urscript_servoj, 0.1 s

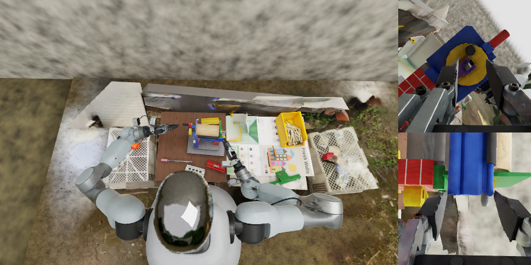R joints -36 16 -59 118 -28 -30 47, 399 -165 222, 90 44 -4, 5 1 100, 51. L joints 26 -41 27 -67 -87 19 75, 474 111 254, 13 -98 16, -65 4 76, 29. Camera 63 -34 1337, 33 1 -94, 3 -100 0
servoj([-0.6354, 0.2861, -1.0279, 2.0555, -0.4954, -0.5203, 0.8263]) # right
rq_move(115) # right
servoj([0.4521, -0.7176, 0.4784, -1.1623, -1.5176, 0.3357, 1.3014]) # left
rq_move(176) # left

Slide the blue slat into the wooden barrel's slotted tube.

servoj([-0.6942, 0.3128, -0.9613, 2.0649, -0.5254, -0.5391, 0.7900]) # right
rq_move(154) # right
rq_move(171) # left
